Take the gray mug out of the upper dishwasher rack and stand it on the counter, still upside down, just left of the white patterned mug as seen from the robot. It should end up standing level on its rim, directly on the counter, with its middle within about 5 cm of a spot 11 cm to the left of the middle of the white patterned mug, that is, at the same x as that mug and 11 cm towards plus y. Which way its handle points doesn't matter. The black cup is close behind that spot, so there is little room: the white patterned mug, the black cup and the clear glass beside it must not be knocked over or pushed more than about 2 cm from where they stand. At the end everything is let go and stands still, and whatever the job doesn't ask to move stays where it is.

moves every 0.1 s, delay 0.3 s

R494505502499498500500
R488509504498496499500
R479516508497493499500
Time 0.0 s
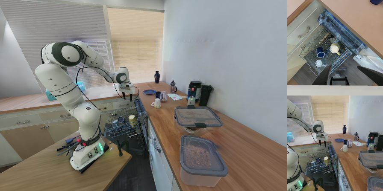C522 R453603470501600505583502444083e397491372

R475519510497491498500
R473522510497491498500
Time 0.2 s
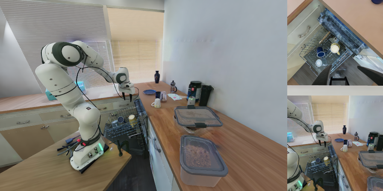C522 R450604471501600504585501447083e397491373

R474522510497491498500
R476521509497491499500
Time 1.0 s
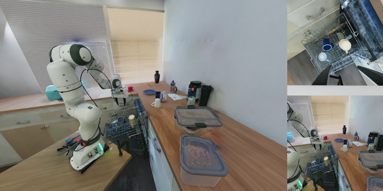C522 R428622478505600495596493473083e401492386

R477524510497492498500
R478524510497491498500
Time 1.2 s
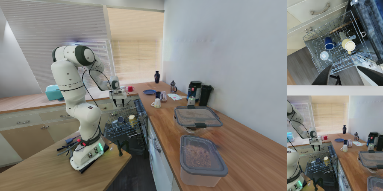C522 R423627480507600493598492480083e402492391

R479525509496491499500
R480526508496491499500
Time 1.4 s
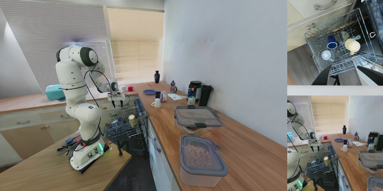C522 R418632481509599491599490486083e403494396

R480527508497491498500
R481527508497491498500
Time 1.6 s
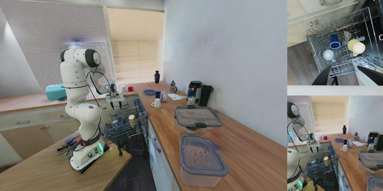C522 R413637483510599489599489493083e405496402

R482529507497491498500
R485530507497491498500
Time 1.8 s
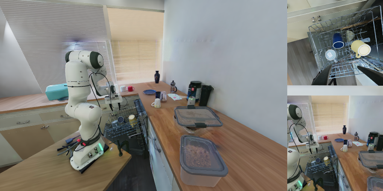C522 R409643484511598487599488501083e406498408

R486530506497491498500
R489529504498493499500
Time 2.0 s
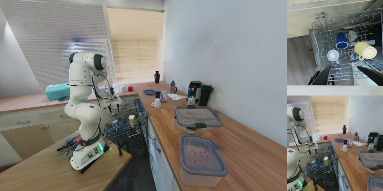C522 R405649485514598485599488508083e407501414

R494524504499496499500
R497520502499497499500
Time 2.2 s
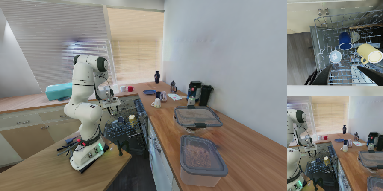C522 R401656486516597483598487515083e408505420

R498511502
R499509502
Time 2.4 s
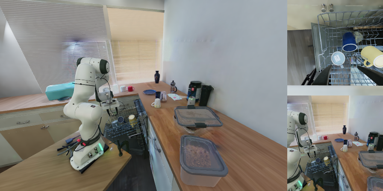C522 R400661486517597483597487518083e408508424

R502509500
R501512499
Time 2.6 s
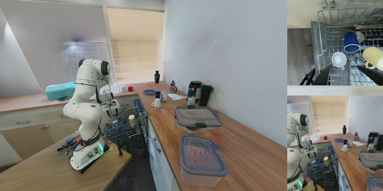C522 R399664486517597482597486520083e408510426

R500510500
R500506502
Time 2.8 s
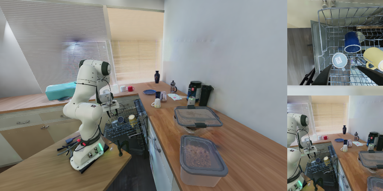C522 R399666486517597482597486520083e408511428

R501506501
R501508500
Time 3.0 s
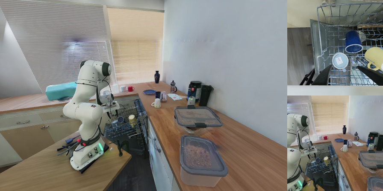C522 R399668486517597482597486520083e408512429

R501508500
R500504502
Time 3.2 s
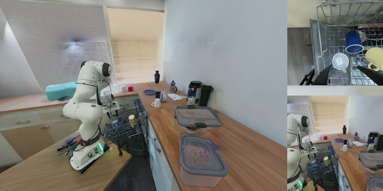C522 R399669486517597482597486520083e408513430

R500501502
hold
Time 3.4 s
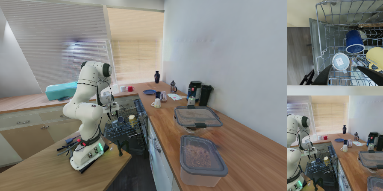C522 R400671485517597482597486520083e408514431

hold
hold
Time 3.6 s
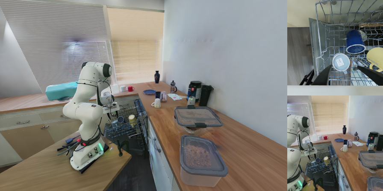C522 R399671486517597482597486520083e408514431

R500510498502499500500
R499520497503498500500
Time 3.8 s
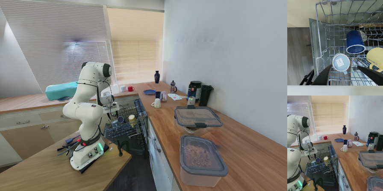C522 R399671486517597482597486520083e408514431

R500526495
R503521498
R504513501
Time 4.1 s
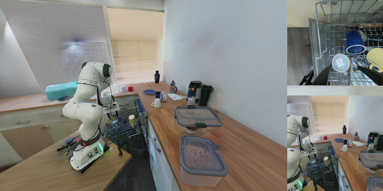C522 R399675485518597485597486521083e408516433

R503511500
R501510499
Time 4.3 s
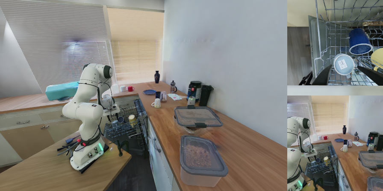C522 R400680484518597485597486521083e408519435

R502509500
R502507501
